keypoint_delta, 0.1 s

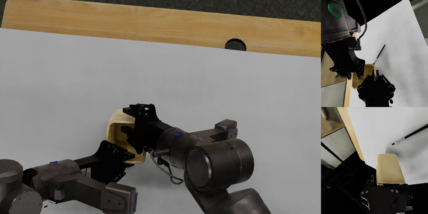R -60 935 249, -57 68 46, -9 50 -86, 29. L -60 972 182, 65 68 33, -9 50 -86, 7. Camera 1087, 0 96 28, 100 0 0

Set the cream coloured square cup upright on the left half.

R512485490501497504500502497 L500500500501497506499503494
